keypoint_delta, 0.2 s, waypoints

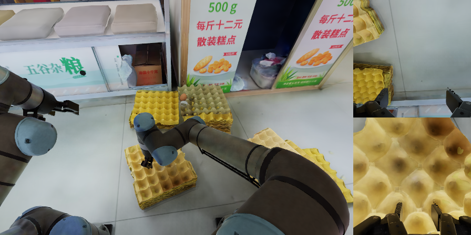R -117 771 403, -1 100 2, -38 1 -92, 48. L -434 492 468, -1 88 47, -100 1 -5, 87. Camera 920, 0 74 67, 100 0 0

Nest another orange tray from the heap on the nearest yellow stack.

R500500500501499505498499496
